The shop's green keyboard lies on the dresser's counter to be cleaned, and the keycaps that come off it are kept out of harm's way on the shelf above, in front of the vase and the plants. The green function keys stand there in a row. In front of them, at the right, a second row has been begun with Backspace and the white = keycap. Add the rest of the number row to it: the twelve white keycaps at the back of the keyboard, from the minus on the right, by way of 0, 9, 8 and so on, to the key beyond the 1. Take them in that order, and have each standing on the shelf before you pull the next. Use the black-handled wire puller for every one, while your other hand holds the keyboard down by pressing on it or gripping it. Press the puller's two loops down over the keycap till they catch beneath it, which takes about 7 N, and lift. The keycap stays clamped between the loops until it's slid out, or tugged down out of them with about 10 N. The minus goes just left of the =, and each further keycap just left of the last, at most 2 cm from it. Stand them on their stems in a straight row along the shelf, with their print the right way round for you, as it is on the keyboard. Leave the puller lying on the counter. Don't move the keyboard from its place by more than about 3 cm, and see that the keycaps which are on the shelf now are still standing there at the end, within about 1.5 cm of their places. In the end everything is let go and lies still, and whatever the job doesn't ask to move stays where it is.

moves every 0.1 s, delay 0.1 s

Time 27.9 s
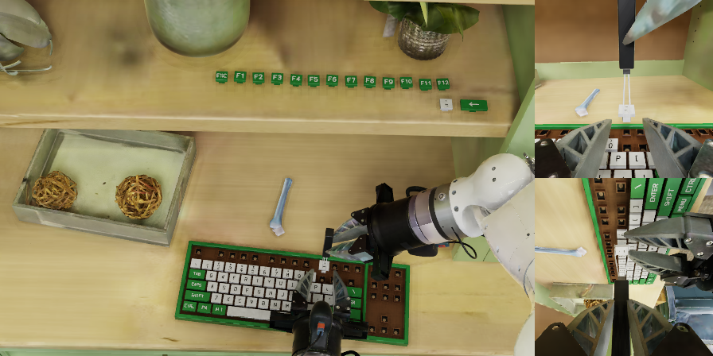C558 R528765382428569510487501401014e579675306 L530786380512520597599500487031e451764269

Re495498502 L502491505503499499500
L502493502
L502493501
L501494502
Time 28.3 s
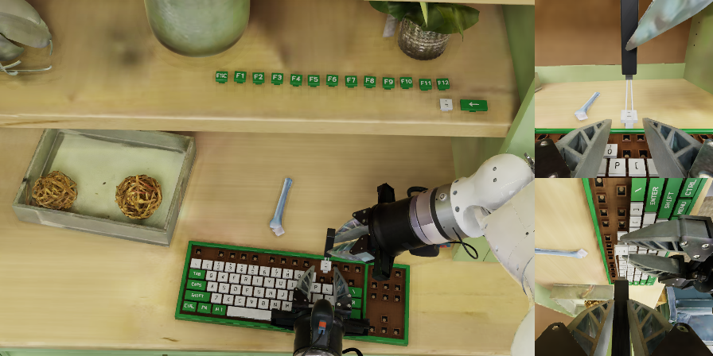C558 R529765382428569510487501401014e578675306 L530785381512518598599500488031e452763269

L501494502
L501494501
L501495501
L501496501
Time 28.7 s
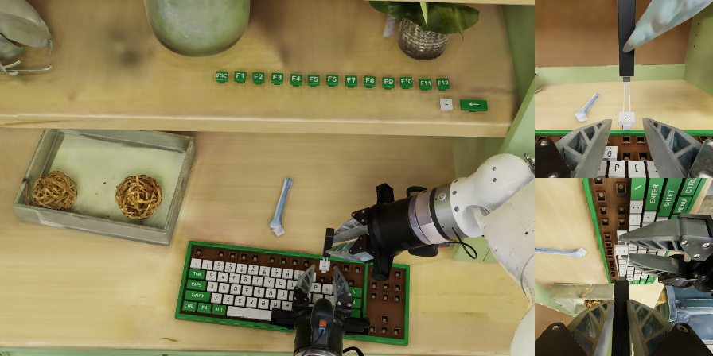C558 R528765382428569510487501401014e578675306 L530785381512518598599500488031e452763269

L501497500
hold
hold
hold
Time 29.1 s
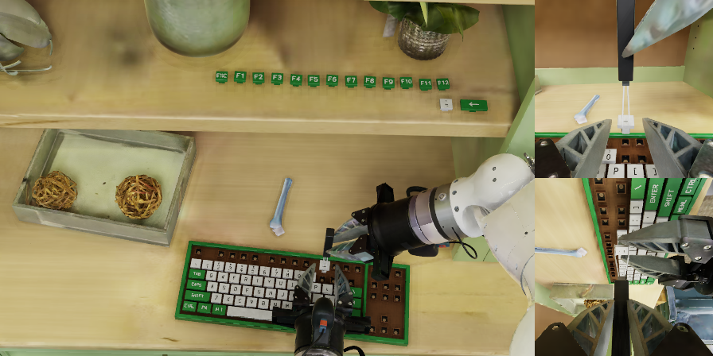C558 R528765382428569510487501401014e578675306 L530784382512517598599500488031e452763270

hold
L500500500500500500468
L500500500500500500468
L500500500500500500482
L500500500500500500486
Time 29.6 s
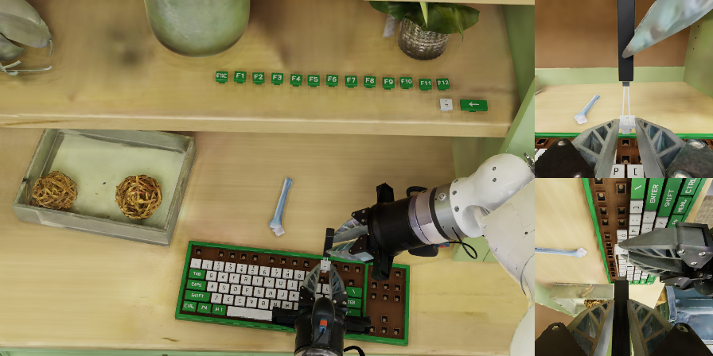C558 R528765382428569510487501401014e578675306 L530784382511517598599500488014e452763270

L500500500500500500486
L500500500500501500486
R500496500
R500492500
R500486501
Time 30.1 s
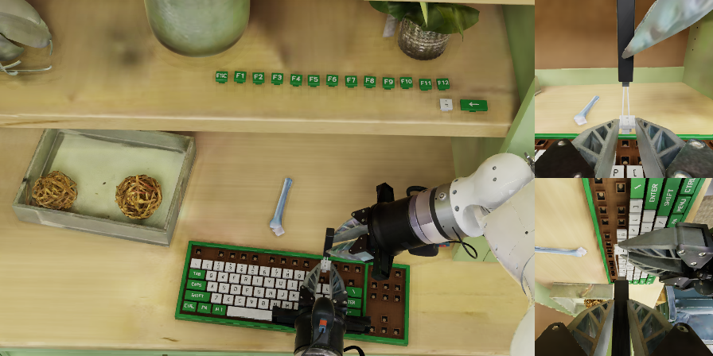C558 R528765382428569510487500401014e578674306 L530783382512517598599499488014e452763270

R500483501 L500503500
R500487502 L498502489
R501496501 L497498478
L496488472
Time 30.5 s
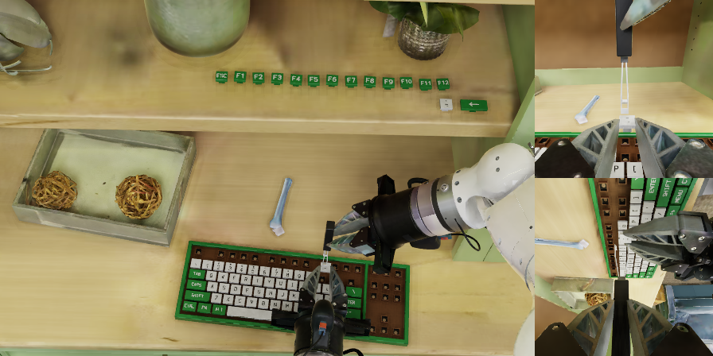C558 R528760382428569510488501401014e578672305 L530783379512517598599500488014e451764268

L495481472501501499490
L496483481
R502502500 L495479491502501500490
R503505499 L495469497503502500490
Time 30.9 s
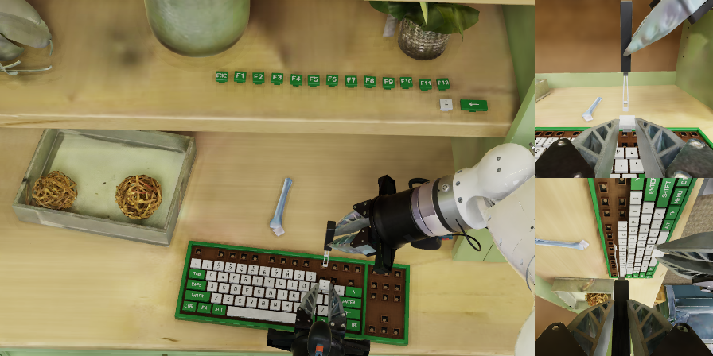C558 R528760382428569510487501401015e578672305 L529777370513516598599499487014e446765264

R504506499 L495463499503502499490
R504507500 L494462501503502499490
R505507501 L494461502503503499490
R505507501 L494461502504503500490
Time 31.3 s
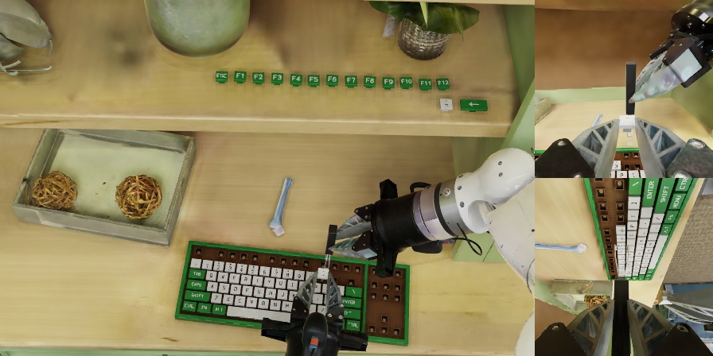C558 R529762382428569509487500401015e579673306 L527763369517513598599499483014e443765265

R504505501 L496475502
R504505500 L499476503502501499490
R504506500 L501469504502502500490
R505507500 L502459505503503499490
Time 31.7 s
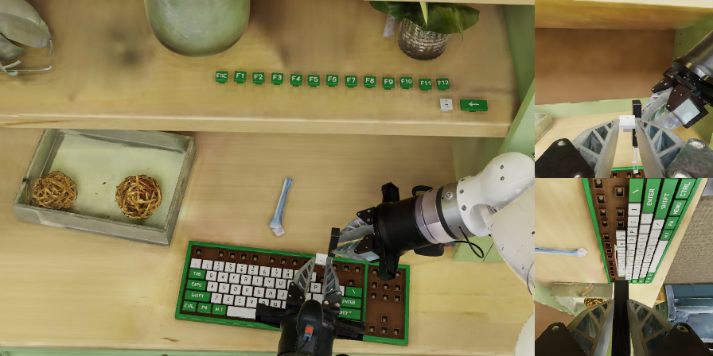C558 R530764381428568509487500401015e579674306 L526752370519510598598501481014e441764267

R504505501 L502474503
R505505501 L505475504
R505506501 L510471506501502500490
R506507501 L511460509503503498490
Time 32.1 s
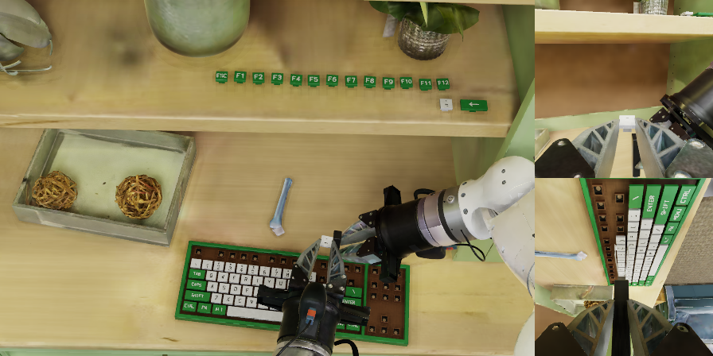C558 R531766381428568509487500401015e579676306 L527741372522509597598501478014e442763271

R504505501 L506475506
R504505500 L510477507e516497508
R504506500 L517474510500502500490e523494512
R505507500 L520467512
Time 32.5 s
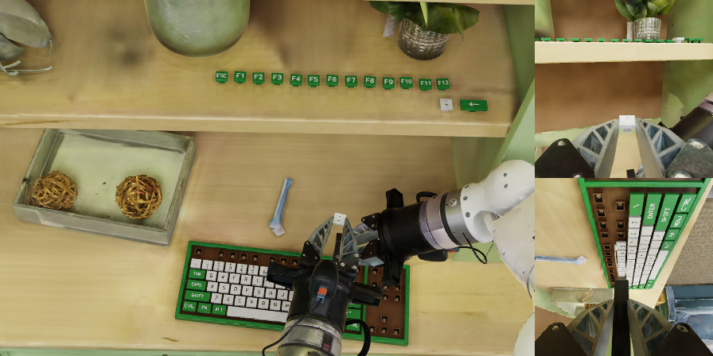C558 R532768381428568510487500401015e579677307 L532731375525507597597501475014e448761275

R504505500 L511479508
R504505501 L513481508500501499490
R505506501 L518479512500502500490
R505507500 L523471514
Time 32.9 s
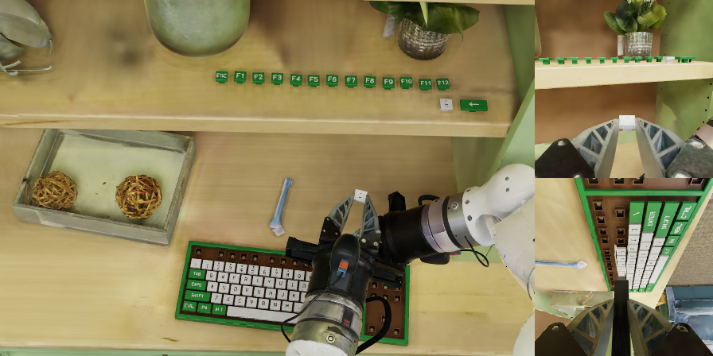C558 R533770381428569510487500401015e579679307 L538722379527507596596500473015e455758280

R503504500e496501502 L514482508
R502501501e495499502 L515482509500501500490
R502501500 L519480514
L524472515499501499490
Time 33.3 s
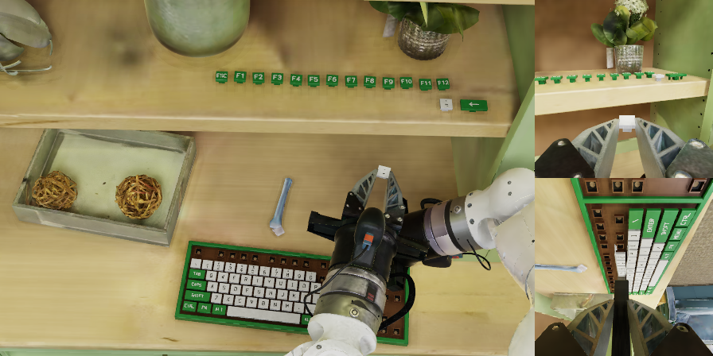C558 R534772381428568510487500401015e579679307 L545715383528507596596501472015e463753286

L515483508e510482518
L512488513498497500490e513478518
L511491520498494502490
L515488518497495500490
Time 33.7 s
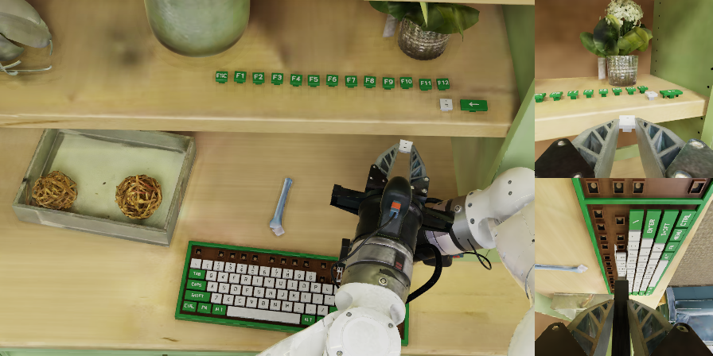C558 R535771381428569510487500401015e579679307 L551709389525510596597500474015e470744293

L512490514497496500490
L508492509499497500490e508479513
L505495508499496500490e503480514
L502497510499496502490
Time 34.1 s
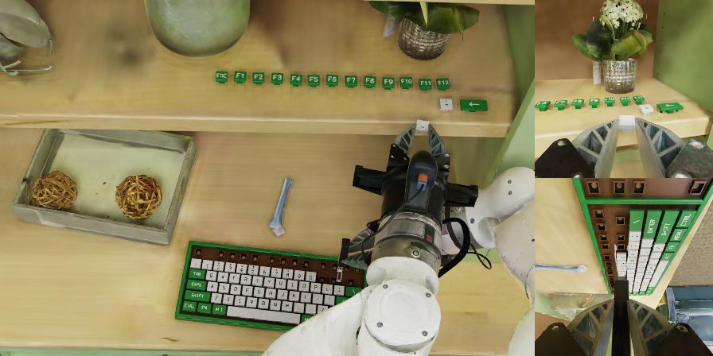C558 R535771381428569510487500401015e579679307 L555706394520513597598499480015e478736296

L504498509498496501490
L504497507499497500490
L503497505499497500490e502485508
L502498506499497500490e501483510
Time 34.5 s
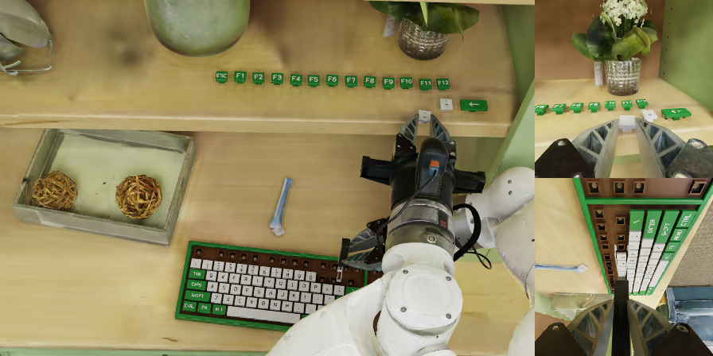C558 R535771381428569510487500401015e579679307 L557706398515516598599500485015e481730298

L501496507500497501490
L501499506
L502498502
Re495499502 Le499495503
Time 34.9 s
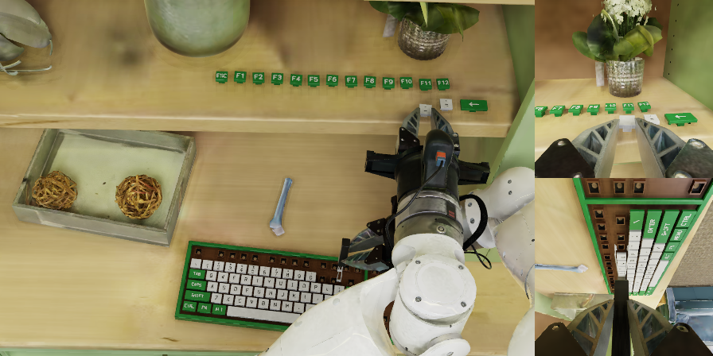C558 R535771381428569510487500401015e578679308 L557706400511517598599500488015e482726300

Re495499502 Le499495503
R501502499 L499498501
hold
hold
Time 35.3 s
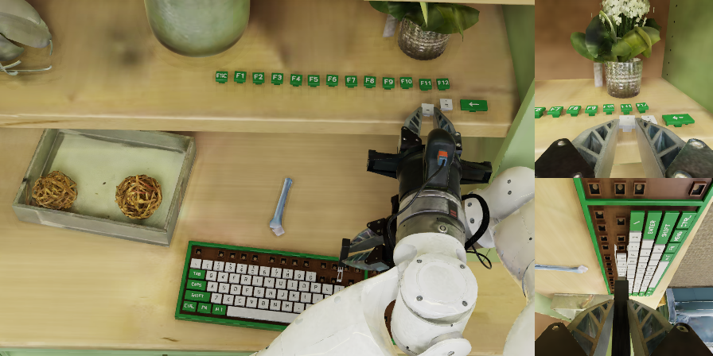C558 R535772381428569510487501401015e577679308 L558705400512517598599500488015e482725301

hold
hold
hold
hold
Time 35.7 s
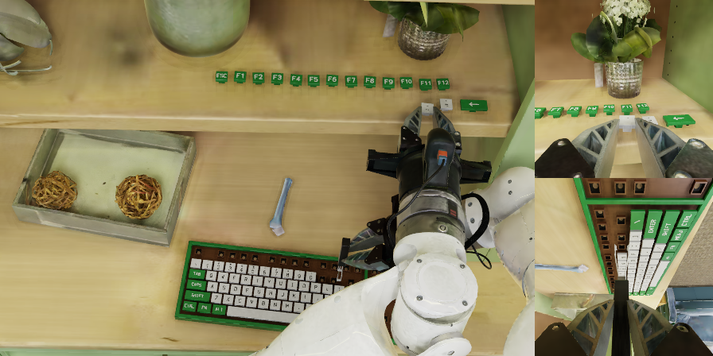C558 R535771381428569510487501401015e577679308 L558705400512517598599500488015e482725301

hold
L500502506
L501504511499501499490
L501503508
L500503507
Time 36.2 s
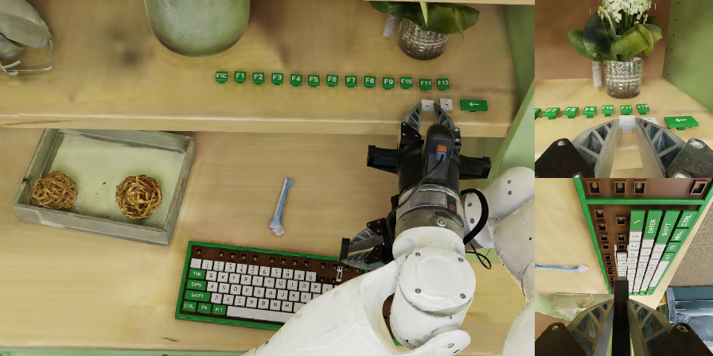C558 R535772381428569510487501401015e577679308 L558706402512517598599499488015e481724302

L501504507e494490508
L500504507e493488509
L498500506
L499504503
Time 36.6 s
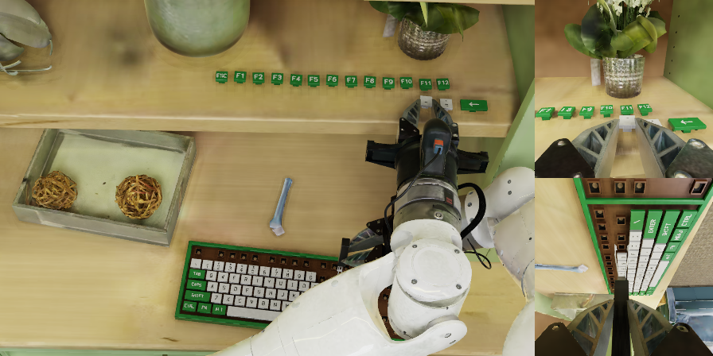C558 R535772381428569510487501401015e577679308 L558707405513518598599499487015e480721304

L501507502
L501508502
L500506501e495494505
L500503500e495494505
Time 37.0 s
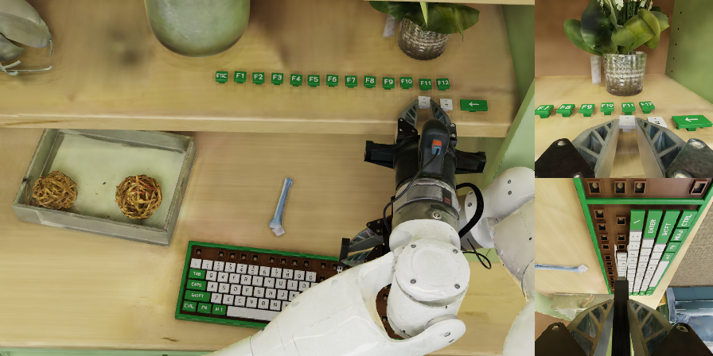C558 R535772381428569510487501401015e577679308 L558709406513517598599498487015e479721304

hold
hold
hold
L500501500500500500514
L500501500500500500508
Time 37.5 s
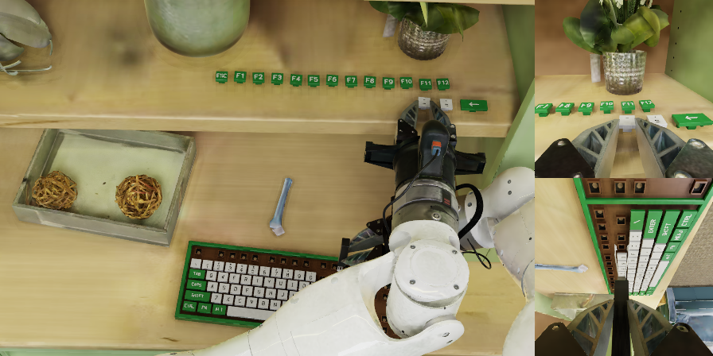C558 R535772381428569510487501401015e577679308 L558710406513517598599499487015e478720305

L500501500500500500505
hold
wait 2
L500496495
L500493491
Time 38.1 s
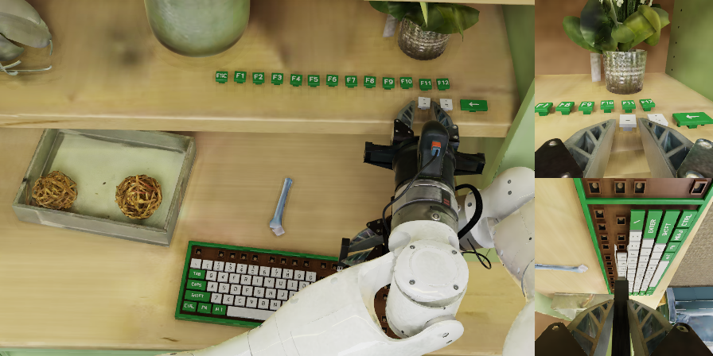C558 R535772381428569510487501401015e577679308 L558710406512517598599499488022e477720305

L498494483502503500500
L494497478504506500500
L489502473505509499500e461522505
L485503469505509499500e456523503
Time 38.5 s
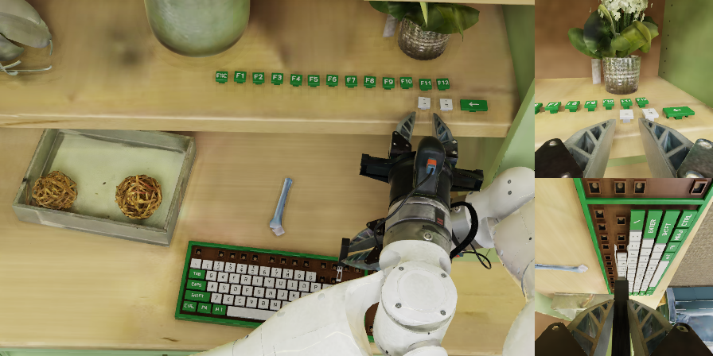C558 R535772381428569510487501401014e577679308 L556708398519514597598499481022e471725306

L485504471505508500500
L482511476503506500500
L478518480502503500500
L477520483
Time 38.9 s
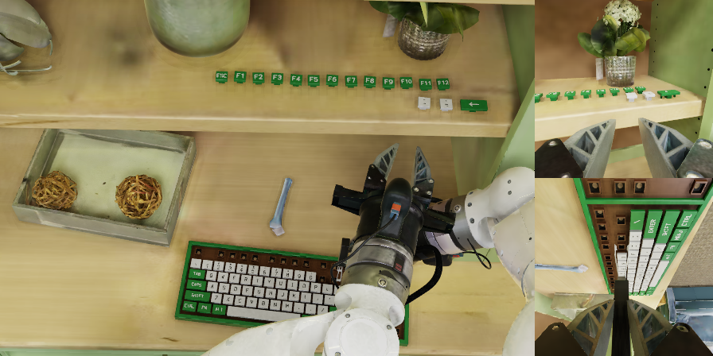C558 R535772381428569510487501401015e577679308 L549711387528508596596500472022e456733305

R498500500 L478522485
R495500500 L476524488e477522484
R494501501 L476526489499499500500e479522482
R493500501 L476527489499498500500
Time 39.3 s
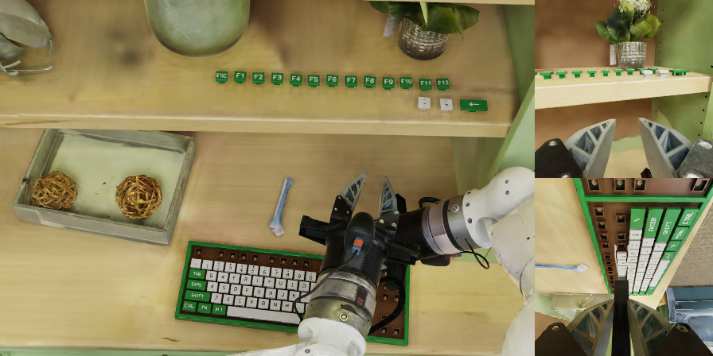C558 R534772381428569510487501401015e577679308 L540720382528507596596500472022e445741301

R493500501 L476524489
R493500500 L476526489499499501500
R493500501 L478527490498498501500
R492500501 L480529490e484515479
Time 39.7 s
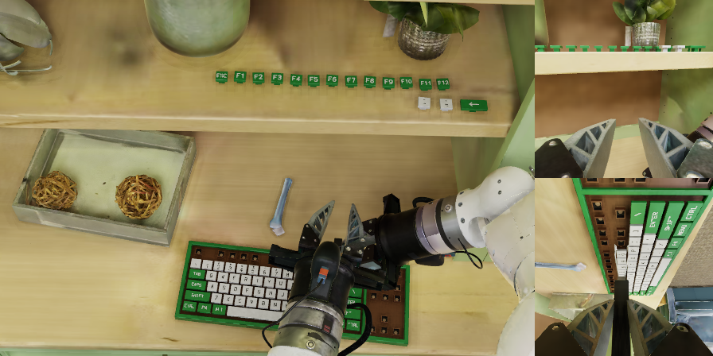C558 R532772382428569510487501401015e576678309 L530730377526508596597500474022e436746295

R492500501 L482529490498499500500e484515478
R492500501 L484533492495499500500
R492500501 L487532494495499501500
R492500501 L489533494495499501500
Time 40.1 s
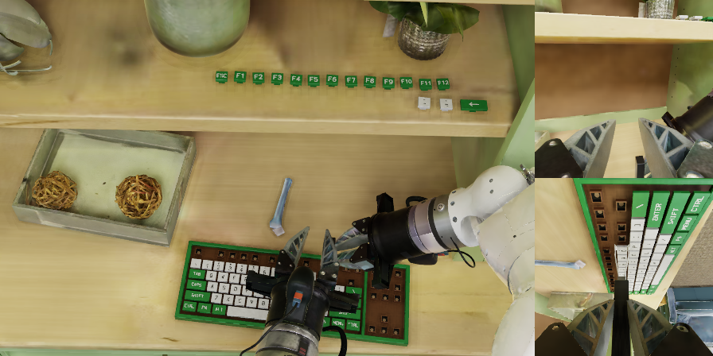C558 R529772382428569510487501401014e575678309 L523742374523512596597500476022e430751288

R493500501 L493535495495499501500
R493500501 L496537496494499502500e500510486
R493500501e492498502 L498537497493500502500e502510486
R492500500e492498502 L501536499492500501500
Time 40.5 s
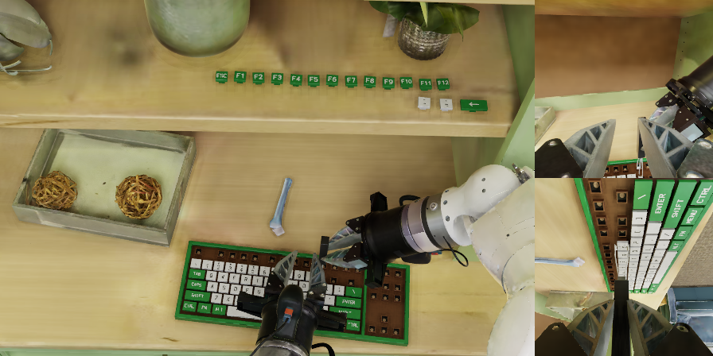C558 R526772383428569510487501401015e573678309 L520757372522521595597500478022e428754283

R494502499 L503535500492499501500
R495501500 L505535500492499501500
R497501500 L506535500492500501500
L506533501492500501500
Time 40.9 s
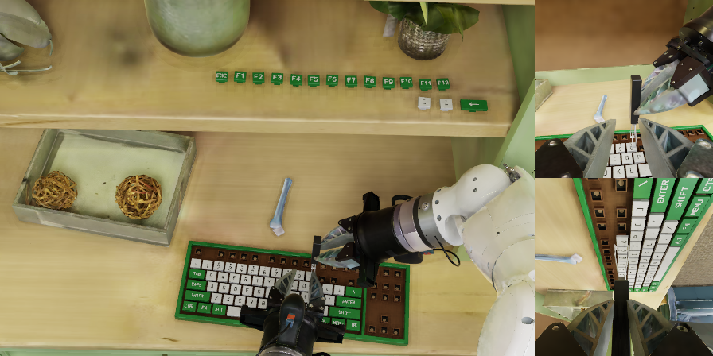C558 R524773383428569510487501401015e571678310 L521772372520532593598500479022e430756280

L505529501493499501500
L505520501495500501500
L504516501496500501500
L503514501497500500500
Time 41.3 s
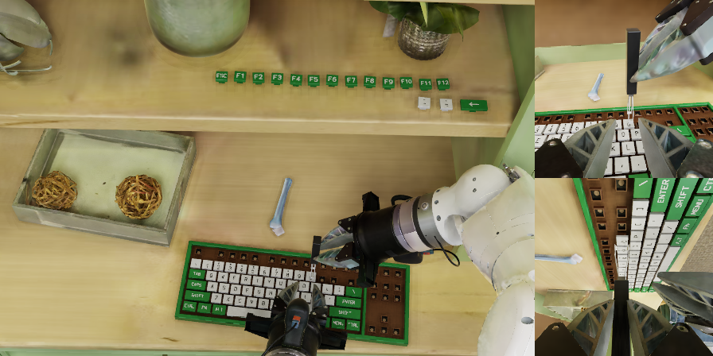C558 R524773383428569510487501401015e571678310 L522783372519540589598500479022e433757280

L504513500497500500500
L503511500
L503507500498500500500
L503507500
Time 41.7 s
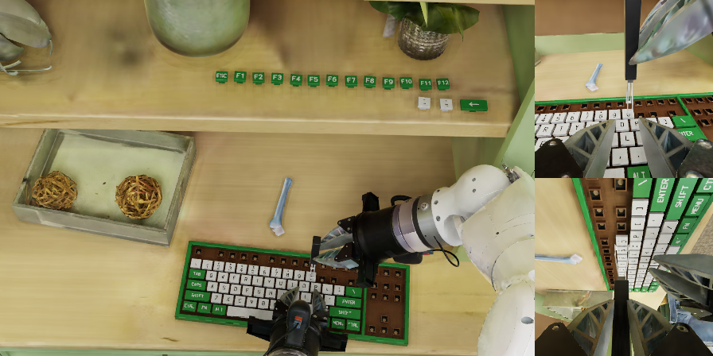C558 R524773383428569510487501401014e571678310 L523788372518544588598500480022e434757280

L503506500498500500500
L503506500
L503505500498500500500
L502505500
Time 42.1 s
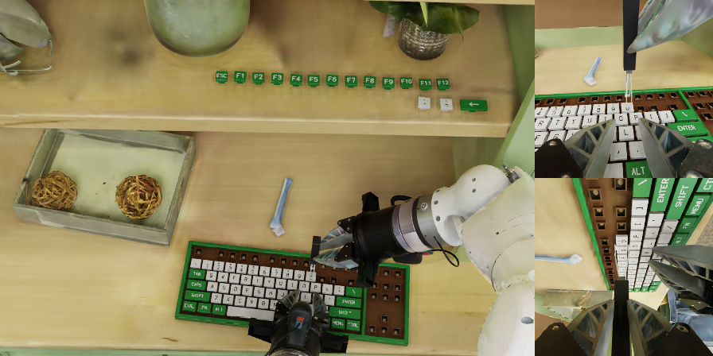C558 R524773383428569510487501401014e571678310 L523790372518546587598500480022e435758280

L502502501
L502500501
L502499500
L502498500
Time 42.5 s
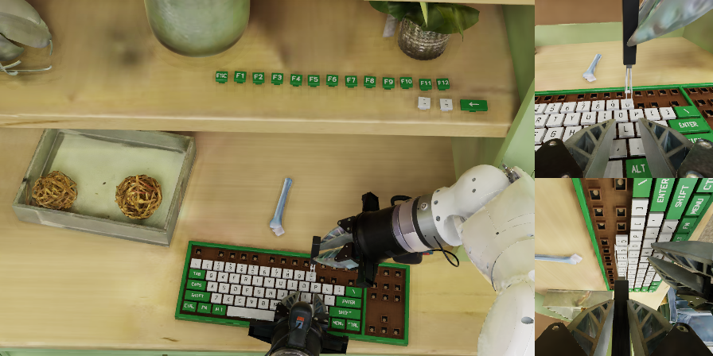C558 R524773383428569510487501401014e571678310 L523791372518547587598500480022e436758280

L502498500
L502499500
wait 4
R499502500 L500504500500500500509
R499504499 L500509500500500500509
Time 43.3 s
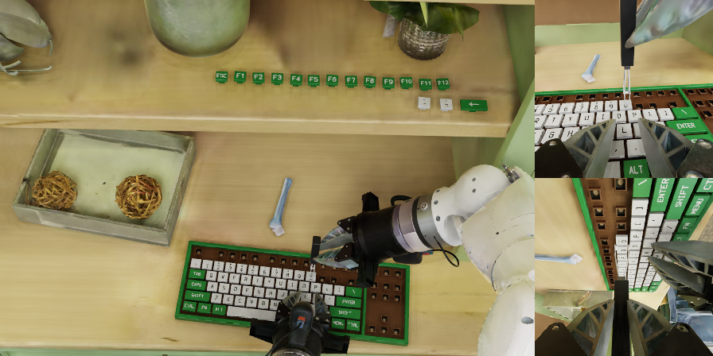C558 R524773383428569510487501401014e571678310 L524791372518547587598499480024e436758280

R499506499 L499510500500500500505
R500506499 L500509499
R500507499 L499507499
R500507501 L499506499
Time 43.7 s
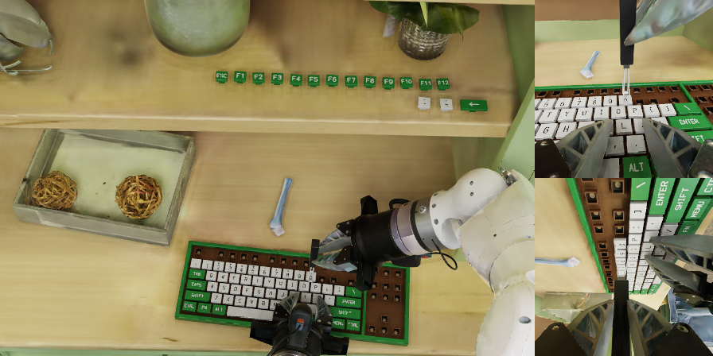C558 R524775382428569510487500401014e571679311 L524794373518546587598499480031e436758280

R500508500 L499504499
R500508500 L499504499
R501509499 L499504499
R501508498 L499504499
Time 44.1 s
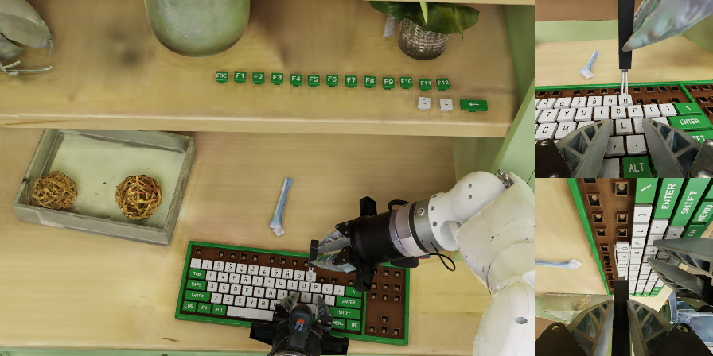C558 R523777383428569510487501401014e571680311 L524794373518546587598498480031e436758279

R501503500 L499504499
R500502499 L499504499
R500499499 L499504499
R500496499 L499504499
R500492499 L499504498
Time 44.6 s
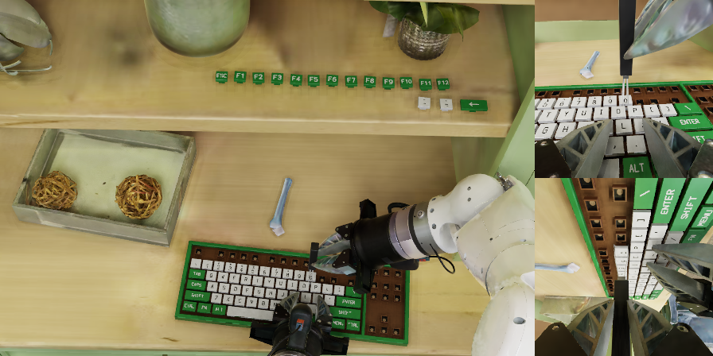C558 R523778383428569510487501401014e571681311 L524794373518546587598498480031e436758279

R501489500 L499504498
R501485500 L499504499
R501482500 L500503499
R502481500 L500499500502500500500
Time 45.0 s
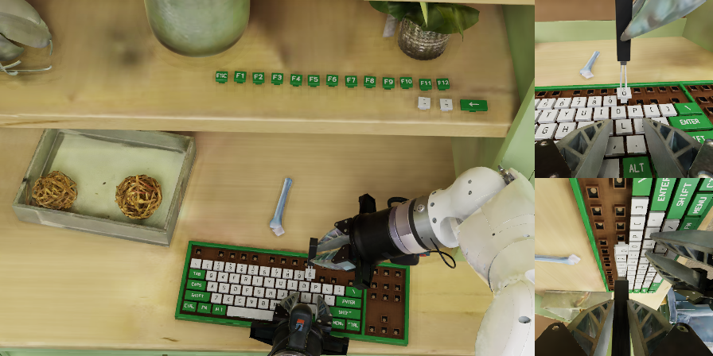C558 R523773382428569510487501401014e571678310 L524794373518546587598499480031e436758279

R503481501 L500495502504499500500
R503486500 L500491503506498500500
R503490500 L501487505508497499500
R502496499 L502487506508498498500
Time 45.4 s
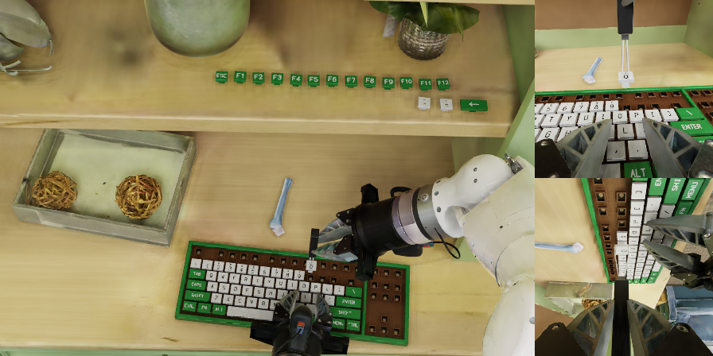C558 R523766383428569510487501401014e571673309 L524792374517540590598500482031e437758279

R502499500 L502488507507498499500
R502501500 L502488509508498499500
R503500500 L503487510508498498500
R502500500 L502489510507498499500
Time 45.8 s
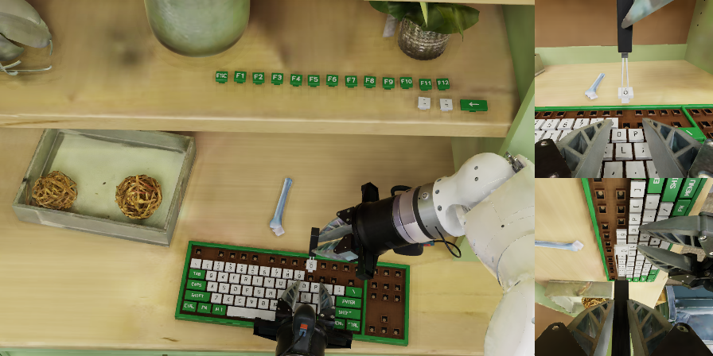C558 R523766382428569510488501401014e571673309 L524789377515530594599499485031e439759279

R502501500 L502490509506499499500
L502491508505499499500
L501493506504499500500
L502493505504499499500
